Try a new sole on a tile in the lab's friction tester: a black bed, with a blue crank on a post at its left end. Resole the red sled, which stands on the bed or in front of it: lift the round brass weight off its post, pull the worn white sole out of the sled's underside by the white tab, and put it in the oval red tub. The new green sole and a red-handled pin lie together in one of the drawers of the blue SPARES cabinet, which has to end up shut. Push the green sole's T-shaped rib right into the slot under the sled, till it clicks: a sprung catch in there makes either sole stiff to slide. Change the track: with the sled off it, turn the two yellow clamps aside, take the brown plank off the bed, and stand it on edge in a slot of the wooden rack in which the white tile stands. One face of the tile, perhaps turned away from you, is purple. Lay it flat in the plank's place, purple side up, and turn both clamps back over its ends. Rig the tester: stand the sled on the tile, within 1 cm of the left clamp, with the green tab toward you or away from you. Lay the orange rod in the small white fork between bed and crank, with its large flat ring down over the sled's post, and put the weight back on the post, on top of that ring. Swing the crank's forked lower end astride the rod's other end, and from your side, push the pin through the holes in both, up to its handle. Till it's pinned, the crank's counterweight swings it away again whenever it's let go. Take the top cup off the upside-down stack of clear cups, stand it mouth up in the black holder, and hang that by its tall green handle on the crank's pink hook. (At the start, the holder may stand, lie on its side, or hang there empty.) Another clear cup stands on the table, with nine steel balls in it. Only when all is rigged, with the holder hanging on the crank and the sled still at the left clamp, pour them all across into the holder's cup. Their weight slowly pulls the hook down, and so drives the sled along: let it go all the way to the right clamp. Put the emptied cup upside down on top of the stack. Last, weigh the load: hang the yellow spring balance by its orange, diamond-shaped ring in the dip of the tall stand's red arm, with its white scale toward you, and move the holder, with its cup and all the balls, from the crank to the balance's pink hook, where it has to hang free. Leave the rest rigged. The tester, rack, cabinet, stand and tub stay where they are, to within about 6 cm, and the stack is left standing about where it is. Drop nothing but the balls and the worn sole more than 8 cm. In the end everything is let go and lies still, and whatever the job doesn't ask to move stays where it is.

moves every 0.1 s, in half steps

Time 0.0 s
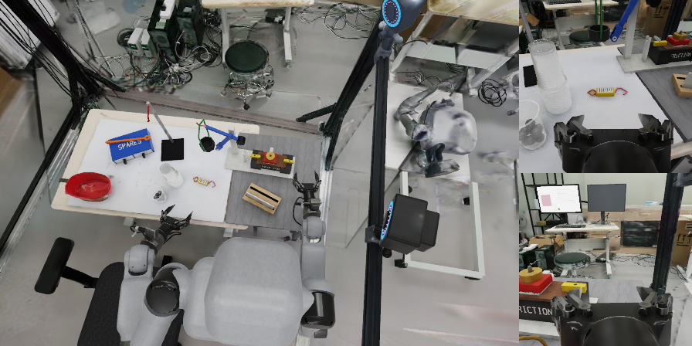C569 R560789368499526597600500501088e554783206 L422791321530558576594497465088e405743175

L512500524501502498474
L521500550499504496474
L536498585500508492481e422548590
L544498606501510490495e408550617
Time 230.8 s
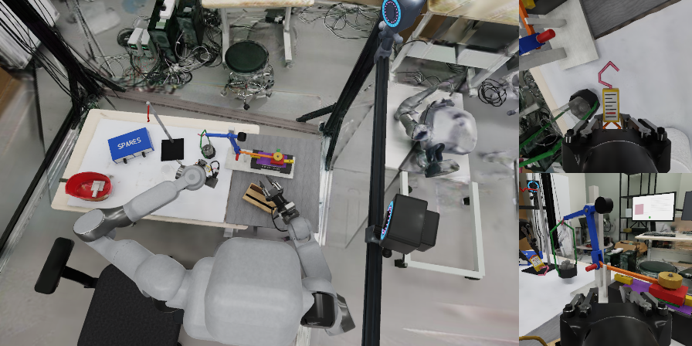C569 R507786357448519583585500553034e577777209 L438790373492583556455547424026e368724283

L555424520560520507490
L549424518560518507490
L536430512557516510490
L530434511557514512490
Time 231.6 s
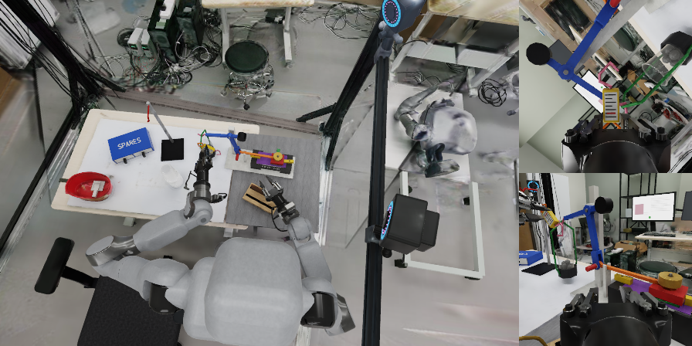C569 R507786357448519583585500553034e577777209 L444756383497504600430571495026e370746261

L446462499547496526490e526566403
L438474497539492524490e534566404
L434476498533490522490
L434482498529490521490
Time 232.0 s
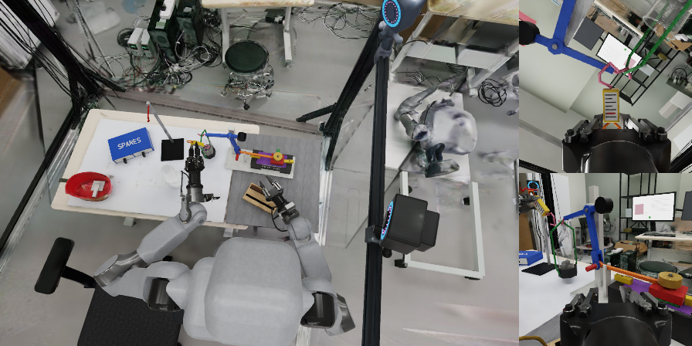C569 R507786357448519583585500553034e577777209 L434747383496474597418556512026e375757245

L417466499533488528490e549552424
L392462498537482538490e564562421
L367468506516474544490
L359476512497468545490
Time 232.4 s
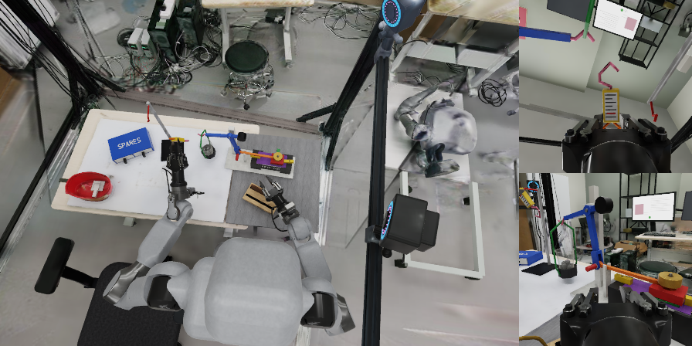C569 R507786357448519583585500553034e577777209 L414740383494457590405530508026e381763233

L386474513476470539490e470464466
L410492516456468529490e470462473
L426486512454470522490
L437480517454474522490
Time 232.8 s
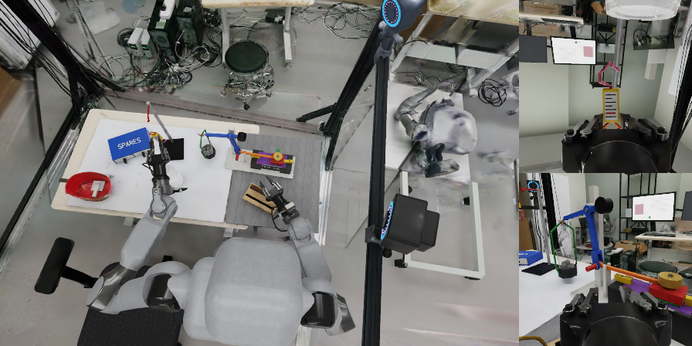C569 R507786357448519583585500553034e577777209 L394741387480484597402506481026e374754231

L458482532471484515490
L477474543490494507490
L487490532
L492496512
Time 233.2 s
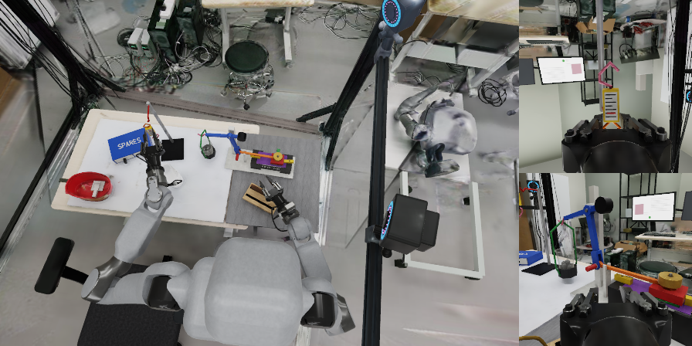C569 R507786357448519583585500553034e577777209 L389738393476492597403499475026e370751238

hold
hold
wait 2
L500502506
L500504515502502501490
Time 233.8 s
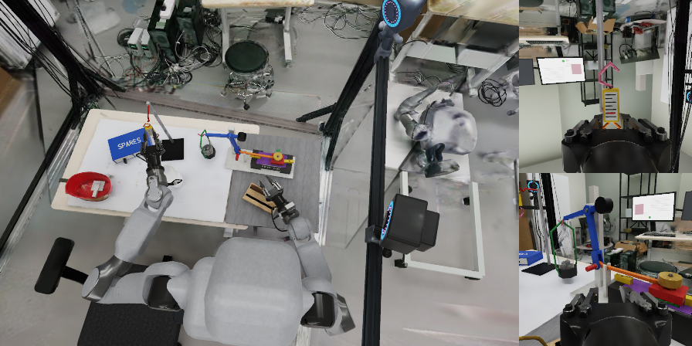C569 R507786357448519583585500553034e577777209 L389738394476492597403499476026e370751239

L499504518502504499490
L497506518
L498504516500502500490
L500504515500504500490
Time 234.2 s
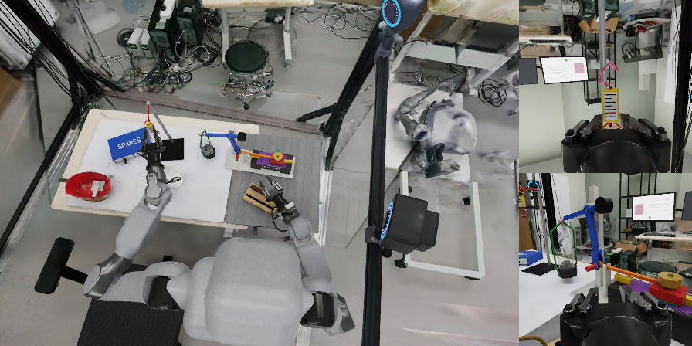C569 R507786357448519583585500553034e577777209 L389739398478492597402500478026e371751241

L498506514500504500490
L498508514500504500490
L499510512500506500490
L497510510
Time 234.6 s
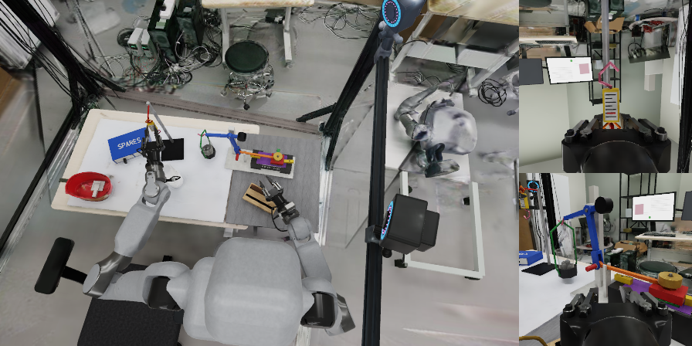C569 R507786357448519583585500553034e577777209 L389740400482492598402500482026e370751241

L496510505500504500490
L499510504501506498490
L498508501
L496506499
